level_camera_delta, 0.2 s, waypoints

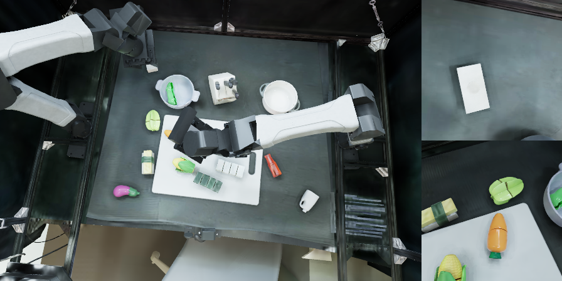R -44 723 148, -62 74 27, 42 2 91, 55. L -203 730 415, 15 91 38, 98 -17 2, 55. Camera 827, 1 98 21, 100 -1 0

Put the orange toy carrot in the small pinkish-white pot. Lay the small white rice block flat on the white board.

R498512498501501498501 L498504504499496501501
